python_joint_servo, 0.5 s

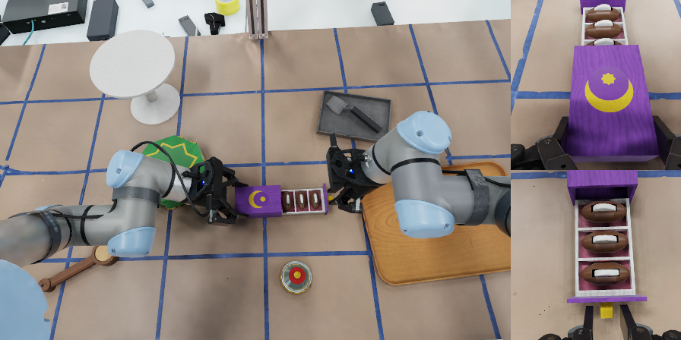R joints 87 -79 128 -138 -71 -93, 443 -173 38, -1 33 -95, 100 2 -1, 25. L joints -91 -112 -131 -25 45 87, 440 44 29, 0 -71 -71, -100 -1 0, 71. Camera 180 -19 796, 41 4 -91, -2 -100 -5
right.servo_j([1.525, -1.385, 2.238, -2.416, -1.235, -1.629])
right.gripper.move(0.025)
left.servo_j([-1.591, -1.963, -2.280, -0.434, 0.784, 1.525])
left.gripper.move(0.071)

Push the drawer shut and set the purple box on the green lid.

right.servo_j([1.641, -1.320, 2.211, -2.495, -1.219, -1.505])
right.gripper.move(0.026)
left.gripper.move(0.052)
